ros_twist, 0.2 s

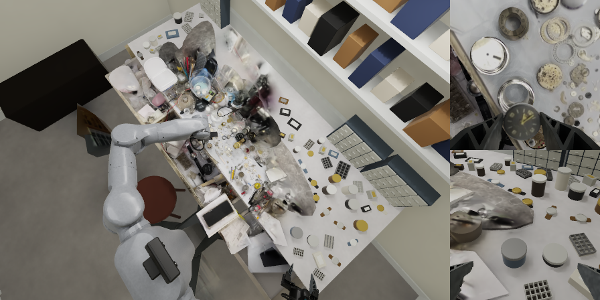R 371 -393 204, 78 32 -54, 40 -92 4, 82. L 415 370 56, 5 8 -100, 86 -51 0, 29. Camera 262 -3 1187, 17 22 -96, 79 -61 0

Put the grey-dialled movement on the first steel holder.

right_twist: {linear: {x: 0.000, y: 0.000, z: 0.000}, angular: {x: 0.00, y: 0.00, z: 0.00}}
right_gripper: {position: 0.082}
left_twist: {linear: {x: -0.013, y: 0.013, z: 0.000}, angular: {x: 0.00, y: 0.00, z: 0.00}}
left_gripper: {position: 0.022}
